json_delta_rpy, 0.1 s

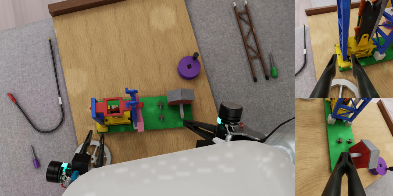R 226 -88 90, 54 64 -55, 83 -27 49, 0. L 240 117 79, 88 -32 -35, -34 -94 1, 21. Camera 163 17 781, 19 -4 -98, -20 -98 0

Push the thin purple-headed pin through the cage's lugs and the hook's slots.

{"right": {"position": {"x": -0.9, "y": -4.6, "z": 2.8}, "rotation": {"roll": 1.7, "pitch": 0.5, "yaw": -1.0}}, "left": {"position": {"x": -0.5, "y": 2.1, "z": -0.9}, "rotation": {"roll": 1.0, "pitch": -0.4, "yaw": -2.0}, "grip": 0.57}}
